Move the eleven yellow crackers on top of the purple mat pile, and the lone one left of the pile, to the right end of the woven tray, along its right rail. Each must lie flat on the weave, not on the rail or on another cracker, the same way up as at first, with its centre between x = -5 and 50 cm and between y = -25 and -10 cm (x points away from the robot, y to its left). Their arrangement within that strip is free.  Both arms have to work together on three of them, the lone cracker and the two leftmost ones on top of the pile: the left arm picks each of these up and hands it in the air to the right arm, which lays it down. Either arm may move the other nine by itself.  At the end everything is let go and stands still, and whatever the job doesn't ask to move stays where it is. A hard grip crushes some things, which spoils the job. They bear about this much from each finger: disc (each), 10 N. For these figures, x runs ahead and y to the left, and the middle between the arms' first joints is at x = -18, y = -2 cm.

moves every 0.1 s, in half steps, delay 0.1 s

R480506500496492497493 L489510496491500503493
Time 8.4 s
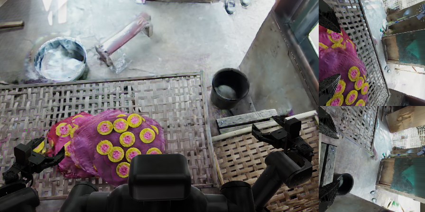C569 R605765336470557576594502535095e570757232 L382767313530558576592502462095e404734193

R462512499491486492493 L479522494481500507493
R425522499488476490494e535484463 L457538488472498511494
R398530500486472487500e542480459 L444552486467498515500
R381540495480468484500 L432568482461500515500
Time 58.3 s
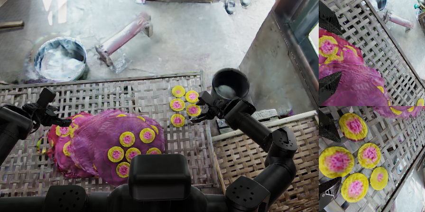C569 R534822364445579527551507586086e600721283 L380783346525591534581500441087e361689250

R436440469
R409444450500500500500
R400452446
R390460442500498500500
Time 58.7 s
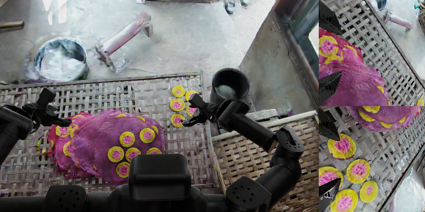C569 R519812355446580528553506585088e602719283 L380783346525591534581500441087e361689250

R387468440500498498500
R383476435
R382480433500500500500
R386486433
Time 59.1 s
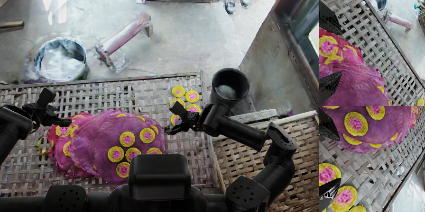C569 R498808343449581529554505584088e596723285 L380783346525591534581500441087e361689250

R384490433498500502500
R401500442
R411504450498498500500
R443512468
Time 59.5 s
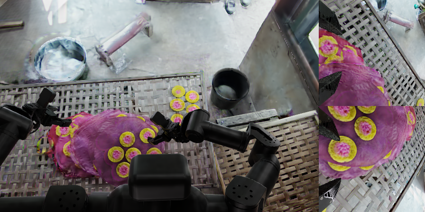C569 R479808332450582528555505584088e587730288 L380783346525591534581500441087e361689250

R461516479
R489514494
R497506495
hold
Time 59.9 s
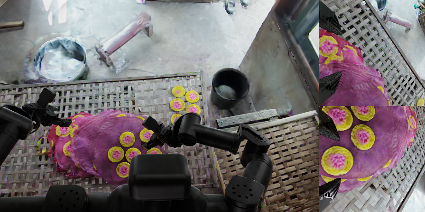C569 R474810329449582527554506584088e582733289 L380783346525591534581500441087e361689250

hold
R499512504500502498500
R499522504
R498528500498502498500
R500530498
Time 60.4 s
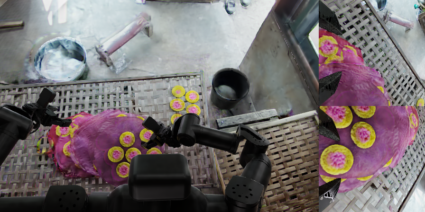C569 R475813329451582528555505583088e581734288 L380783346525591534581500441087e361689250

R500524498
R501520496
R498510498500500498489
R498502500500500498489
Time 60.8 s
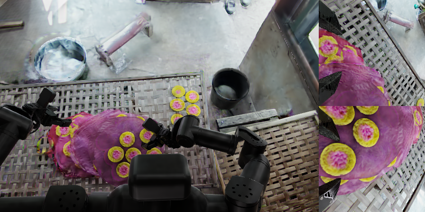C569 R475817329451583528555505583087e580735288 L380783346525591534581500441087e361689250

R498496500500500500483
R500496502500500500487
R502496502500500500492
R502496498
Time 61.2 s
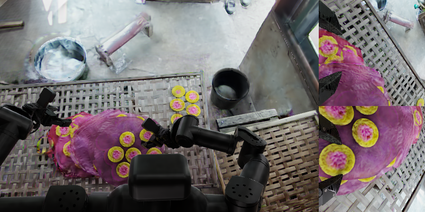C569 R474816329451583528555504583072e579735288 L380783346525591534581500441087e361689250

R502488498
R502480500
R501468506
R501462508
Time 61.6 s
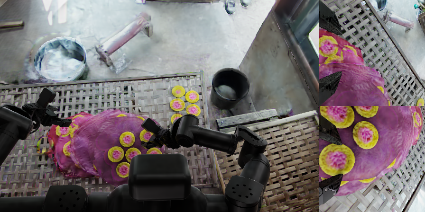C569 R474813328451583527555505583071e580735288 L380783346525591534581500441087e361689250

R501474508
R503488509
R503498505
R503498505
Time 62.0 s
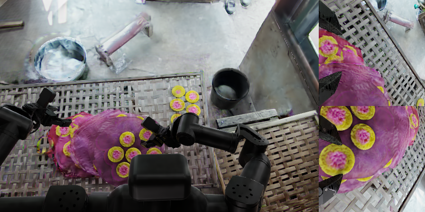C569 R474810328451583528555505583071e580734289 L380783346525591534581500441087e361689250

R501498504
R501498504
R501496504
R501498504
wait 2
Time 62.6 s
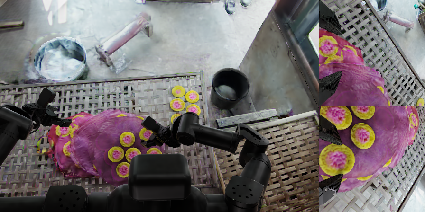C569 R474810329451583528555504583071e582733289 L380783346525591534581500441087e361689250

hold
R517492505
R537484509498498500500
R579484522
R610488532500498498500
R635500538
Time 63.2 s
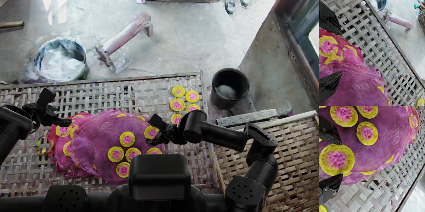C569 R487808332450583525553506584071e590727287 L380783346525591534581500441087e361689250

R640504537499500496500
R642514533
R642518537499500496500
R638532532499498496500
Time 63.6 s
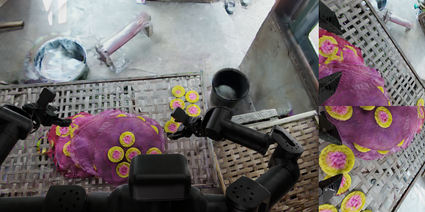C569 R513809339451584524552506585071e604718280 L380783346525591534581500441087e361689250

R633540531
R606548521
R583554513497502495500
R545552500
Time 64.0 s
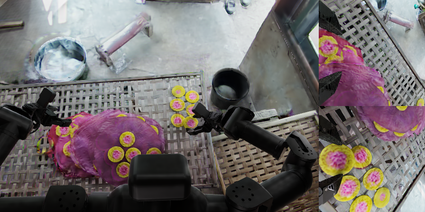C569 R534817344452584524551505586071e610714275 L380783346525591534581500441087e361689250

R522544500
R501528494498498500511
R497518491498500500511
R495508495500500502509
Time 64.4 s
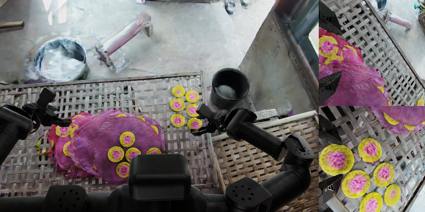C569 R538822345453585523552505586078e609716275 L380783346525591534581500441087e361689250

R497506495
R499506494
R499506494
R499504494
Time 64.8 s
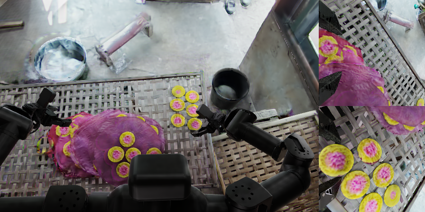C569 R537822345452585523552506586082e609716275 L380783346525591534581500441087e361689250

R499504496
R500502498
hold
hold
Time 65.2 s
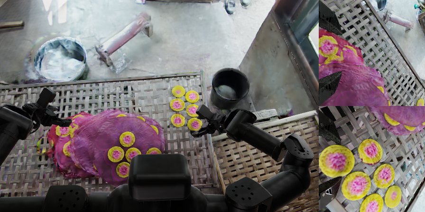C569 R537823344452585523551506586082e609716275 L380783346525591534581500441087e361689250

hold
R494480499500500500506
R486460498500500500506
R450432495502506500505
R420420492502512500500
R383424482501514504500
